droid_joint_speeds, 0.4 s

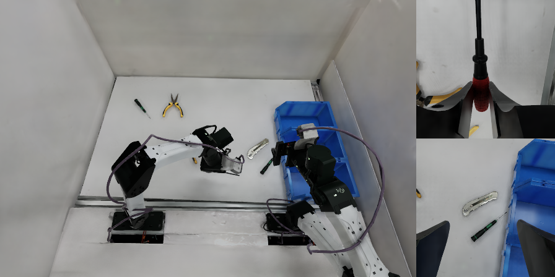R joints 21 28 42 -36 8 3, 219 -244 244, 91 20 -36, 21 -98 0, 89. L joints -54 102 75 -52 10 46, 200 24 74, -4 -26 -97, -98 17 0, 22. Camera -165 34 972, 50 0 -87, 1 -100 1

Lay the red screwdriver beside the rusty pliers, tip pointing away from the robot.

[0.00, 0.00, 0.00, 0.00, 0.00, 0.00, 0.00, 0.19, 0.31, 0.40, 0.03, -0.22, -0.98, 1.00]
